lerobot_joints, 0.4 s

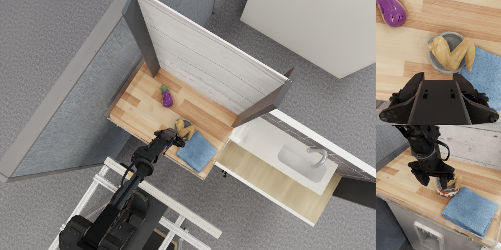R joints 4 -4 47 -1 31 -5, 255 18 61, 25 -2 -97, 16 -98 6, 38. Camera 252 -48 828, 8 6 -99, 55 -83 0
{"j1.pos": 4.4, "j2.pos": -3.5, "j3.pos": 46.6, "j4.pos": -0.7, "j5.pos": 31.5, "j6.pos": -5.1, "grip.pos": 75}

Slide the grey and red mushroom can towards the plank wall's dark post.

{"j1.pos": 3.9, "j2.pos": 0.0, "j3.pos": 53.7, "j4.pos": -4.9, "j5.pos": 19.4, "j6.pos": 13.9, "grip.pos": 77}
